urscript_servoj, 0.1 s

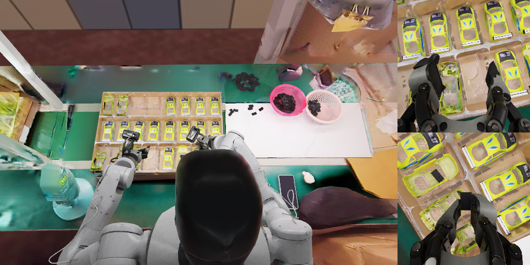R joints -60 -78 59 -100 -59 -24 78, 439 5 155, 31 52 -80, 87 -49 1, 15. L joints 96 -48 -88 -125 50 11 -51, 426 279 185, 73 -17 -67, -22 -98 0, 65. Camera 29 29 1281, 39 -2 -92, -3 -100 1
servoj([-1.0415, -1.3695, 1.0383, -1.7490, -1.0347, -0.4115, 1.3637]) # right
rq_move(224) # right
servoj([1.6797, -0.8348, -1.5298, -2.1748, 0.8804, 0.1889, -0.8845]) # left
rq_move(118) # left

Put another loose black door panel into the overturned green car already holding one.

servoj([-0.9177, -1.4191, 0.8588, -1.6410, -0.9684, -0.4547, 1.3831]) # right
rq_move(255) # right
rq_move(121) # left
